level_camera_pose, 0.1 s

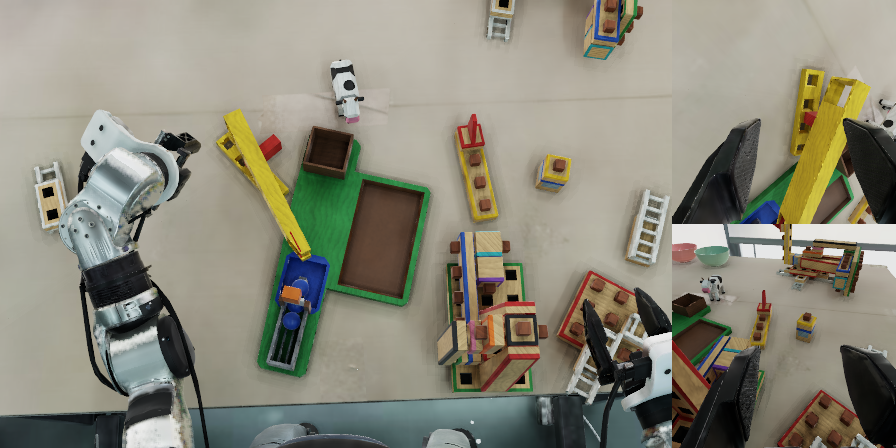R 293 768 157, -22 19 96, 97 0 22, 52. L -186 817 342, 13 86 50, 55 -48 68, 52. Camera 928, 0 95 31, 100 0 0
R573692289478519596597500522052 L453704336513586550555452568052

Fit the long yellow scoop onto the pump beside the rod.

R573692289478519596597501522053 L462702336511589543566461564052
